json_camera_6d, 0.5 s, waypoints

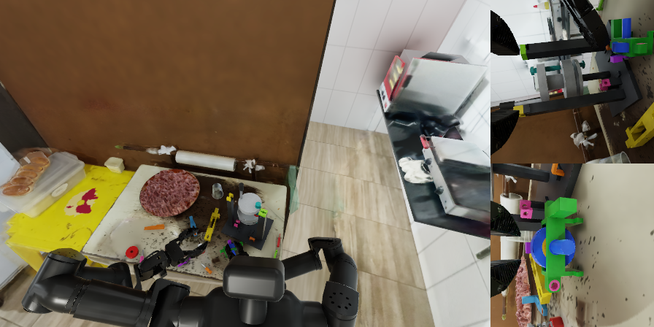R -65 403 1144, -35 -25 90, -92 28 -28, 26. L -190 317 1008, 71 -31 63, -64 -65 40, 63. Camera 1207, 2 -68 -73
{"right": {"position": [-0.065, 0.403, 1.144], "rotation": [0.181, 0.929, 0.324, -0.920, 0.276, -0.278], "gripper": 0.026}, "left": {"position": [-0.190, 0.317, 1.008], "rotation": [-0.285, 0.691, 0.664, -0.643, -0.652, 0.402], "gripper": 0.063}}

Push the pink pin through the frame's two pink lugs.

{"right": {"position": [-0.065, 0.403, 1.143], "rotation": [0.183, 0.928, 0.323, -0.920, 0.278, -0.276], "gripper": 0.026}, "left": {"position": [-0.323, 0.351, 1.098], "rotation": [-0.268, 0.923, 0.275, -0.893, -0.345, 0.289], "gripper": 0.064}}
